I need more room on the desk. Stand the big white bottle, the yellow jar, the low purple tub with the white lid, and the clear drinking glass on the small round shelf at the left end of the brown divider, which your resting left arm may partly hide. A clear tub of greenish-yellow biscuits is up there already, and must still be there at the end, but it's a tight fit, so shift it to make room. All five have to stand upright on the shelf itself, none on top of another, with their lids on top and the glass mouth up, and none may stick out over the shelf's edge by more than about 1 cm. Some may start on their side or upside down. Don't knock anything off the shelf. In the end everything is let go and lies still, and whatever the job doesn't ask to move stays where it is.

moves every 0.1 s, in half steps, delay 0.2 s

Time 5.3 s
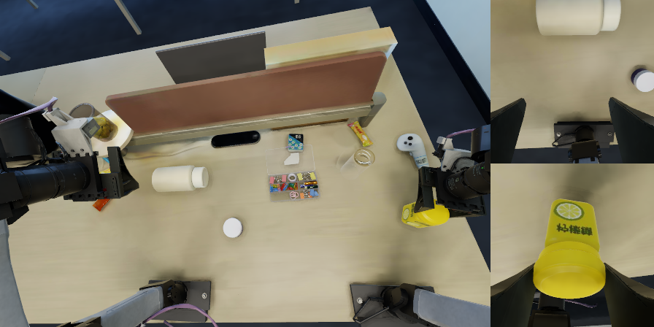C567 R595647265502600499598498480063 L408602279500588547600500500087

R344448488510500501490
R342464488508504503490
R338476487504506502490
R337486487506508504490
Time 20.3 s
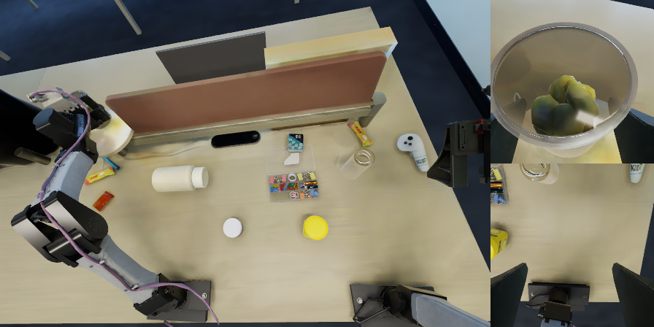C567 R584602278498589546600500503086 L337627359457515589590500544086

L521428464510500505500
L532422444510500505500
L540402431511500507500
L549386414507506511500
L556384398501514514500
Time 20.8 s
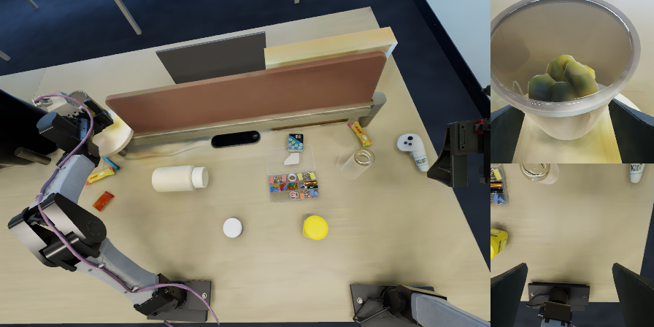C567 R584602278498589546600500503086 L340630353457520588590500544086

L591410391484532519500
L621440393472548526500
L631466394470558530500
L629480396470564530500
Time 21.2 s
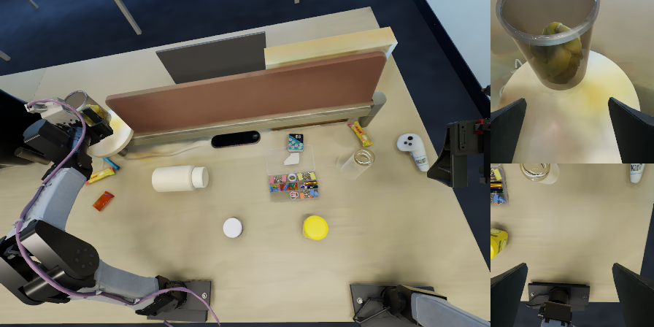C567 R584602278498589546600500503086 L352626336466533588594506534086

L630492400474568528500
L628496402478572526500
L626498400482576523500
L624500399486580521500
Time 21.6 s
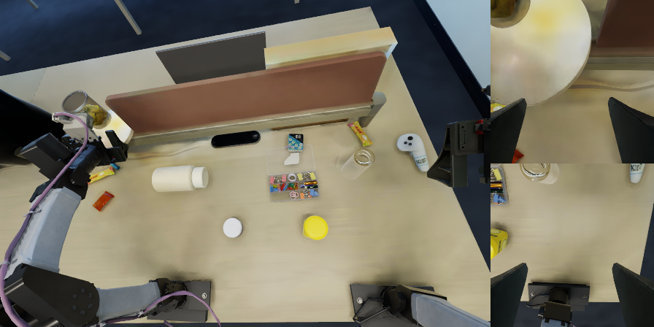C567 R584602278498589546600500503086 L375634316493557582599516497086

L622500399493584517500
L622500401495586512500
L622502401502590506500
L620500403506592500500
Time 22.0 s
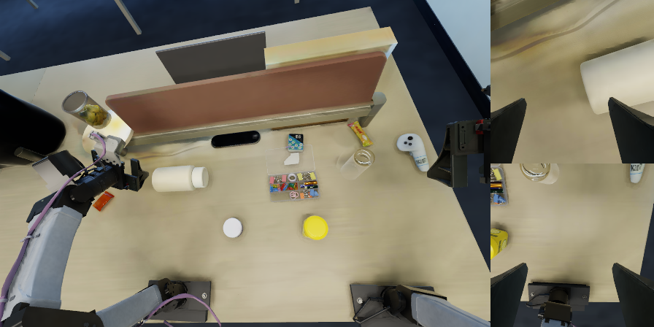C567 R584602278498589546600500503086 L391641299519571568592513462086

L620500401515594493500
L620496405521594486500
L624496407528590474500
L623498413533586466500
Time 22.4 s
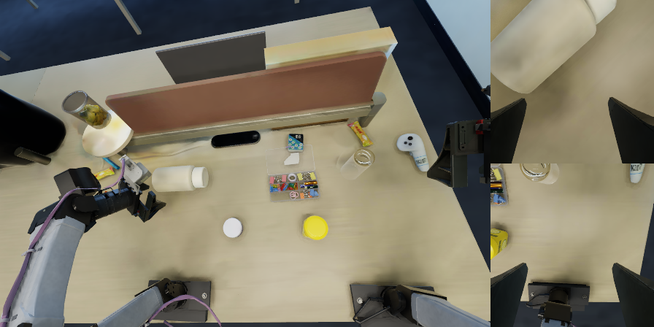C567 R584602278498589546600500503086 L412648276554574540563495423086

L631496422539578457500
L634494432544570451500
L636508455546554447500
L637522473544540447500
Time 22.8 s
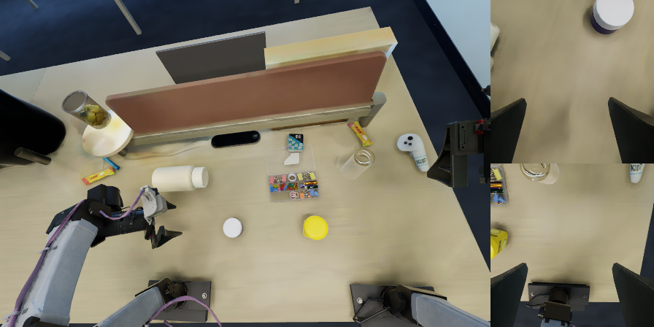C567 R584602278498589546600500503086 L430651261578560516530487405086

L609520493535520459500
L584508499522506470500
L558496503512498477500
L544490495502494480500
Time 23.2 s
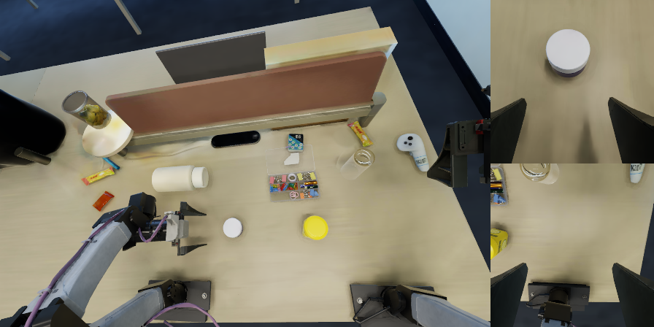C567 R584602278498589546600500503086 L449660258590543508507503400086

L533488493497494484500
L525486492497494486500
L517480493499494488500
L512478495501496488500
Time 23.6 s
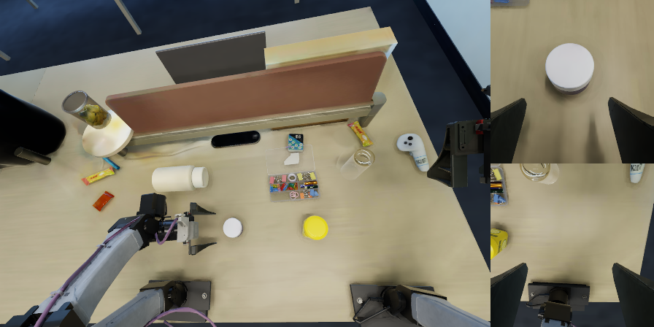C567 R584602278498589546600500503086 L452662258591541508508501400086

L508480499503496490500
L506486502503496490500
L506486502505496490500
L506484502505498490500
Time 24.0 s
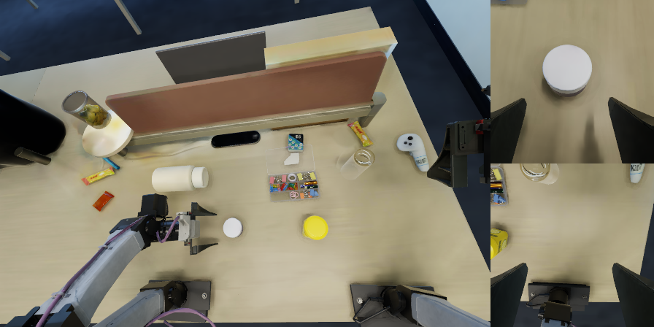C567 R584602278498589546600500503086 L452662258591541508510498400086

L506484500505498490500
L506484500507498491500
L506482502509498491500
L508480503509498491500
